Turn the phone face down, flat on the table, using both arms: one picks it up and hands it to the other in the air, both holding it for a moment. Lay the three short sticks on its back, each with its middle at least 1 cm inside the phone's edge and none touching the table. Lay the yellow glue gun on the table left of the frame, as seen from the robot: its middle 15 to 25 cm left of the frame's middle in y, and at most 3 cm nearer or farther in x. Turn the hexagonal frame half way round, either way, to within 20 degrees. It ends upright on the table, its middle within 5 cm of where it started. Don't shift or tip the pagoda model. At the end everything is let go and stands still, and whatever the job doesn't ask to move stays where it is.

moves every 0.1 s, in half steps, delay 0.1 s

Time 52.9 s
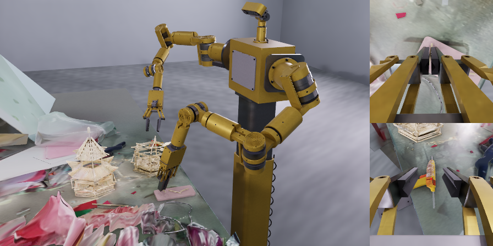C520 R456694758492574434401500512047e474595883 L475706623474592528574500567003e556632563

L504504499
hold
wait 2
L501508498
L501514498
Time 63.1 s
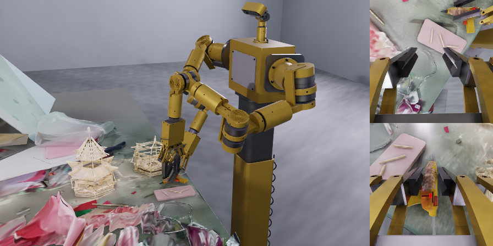C520 R479709647453574452430502571027e508636759 L483684615492599508573500568050e542614571

R502506501
R500506500
R500506500
R500506500
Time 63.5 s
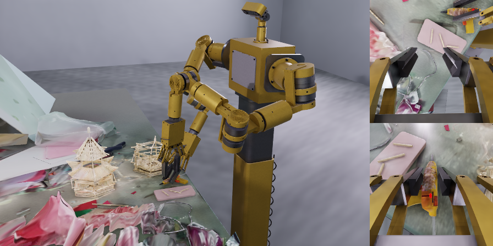C520 R479710647453574452430502571027e508636760 L483684615492599508573500568050e542614571

R500504500
R500500500
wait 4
R501498498
R501500498500500500519
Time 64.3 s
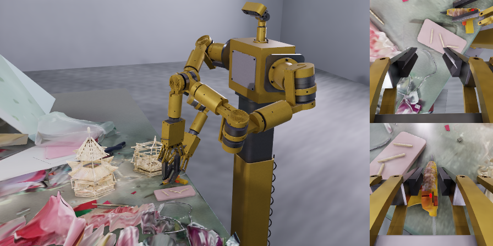C520 R479710647453574451430502571027e508637760 L483684615492599508573500568050e542614571

R500500500500500500519
R500500500500500500515
hold
hold
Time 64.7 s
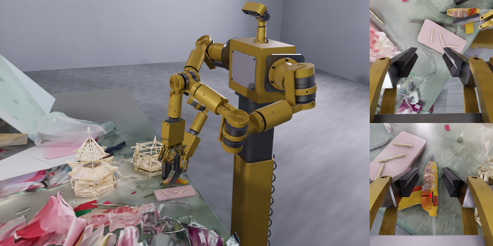C520 R479711647453574452430502571044e508637760 L483684615492599508573500568050e542614571

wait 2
R522466522
R542432544
R545422546
R545422546
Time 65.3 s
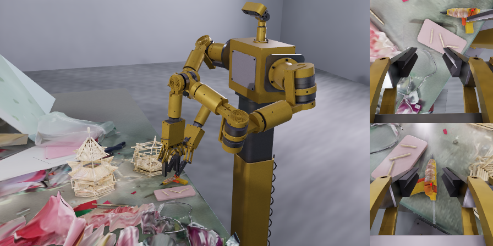C520 R485702653453574452430502571044e506638762 L483684615492599508573500568050e542614571

R527454524
R506486502
hold
hold
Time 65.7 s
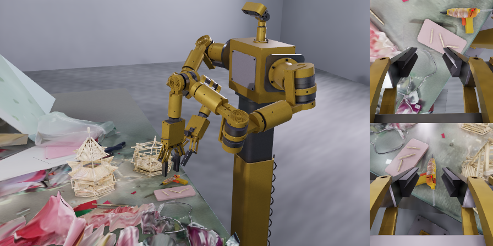C520 R490694658454574451429502571045e504638763 L483684615492599508573500568050e542614571

hold
hold
hold
hold
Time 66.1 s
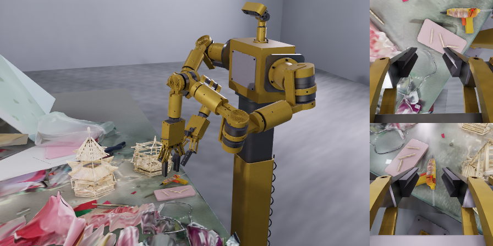C520 R490694658453574451429502571045e504638763 L483684615492599508573500568050e542614571

hold
hold
hold
hold
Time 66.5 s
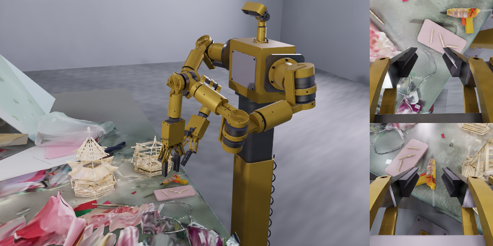C520 R490694658453574451429502571045e504638763 L483684615492599508573500568050e542614571

hold
hold
hold
hold
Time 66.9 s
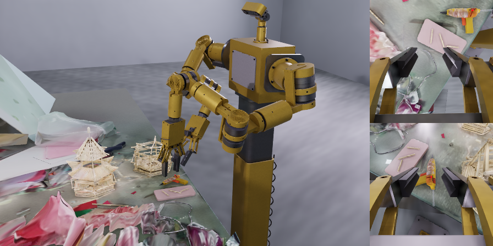C520 R490694658453574451429502571045e504638763 L483684615492599508573500568050e542614571

done
